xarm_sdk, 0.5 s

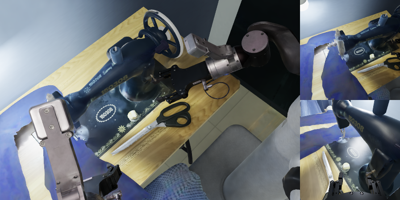R 352 152 88, 47 78 -41, 85 -52 0, 49. L 253 432 240, 50 -23 -84, -38 -92 3, 71. Camera 93 433 783, 33 -31 -89, -69 -73 0
right.set_servo_cartesian([351.8, 152.4, 88.0, -179.9, -65.6, 58.7])
right.set_gripper_position(592)
left.set_servo_cartesian([252.9, 431.6, 239.8, 178.3, -33.1, -21.4])
left.set_gripper_position(850)

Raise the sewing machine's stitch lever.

right.set_servo_cartesian([348.0, 152.8, 119.1, -180.9, -66.2, 59.8])
right.set_gripper_position(606)
